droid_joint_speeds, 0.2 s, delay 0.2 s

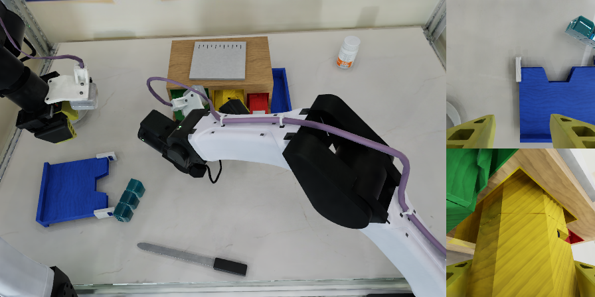R joints 57 140 106 -44 67 24, 398 24 74, 82 -42 -38, -1 -69 72, 64. L joints 11 100 88 -77 13 92, 322 327 154, 5 -22 -97, -98 -17 -2, 40. Camera -41 14 619, 54 4 -84, -1 -100 -5

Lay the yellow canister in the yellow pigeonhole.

[-0.04, 0.04, 0.07, 0.07, -0.01, -0.11, 0.75, 0.00, 0.00, 0.00, 0.00, 0.00, 0.00, 0.57]
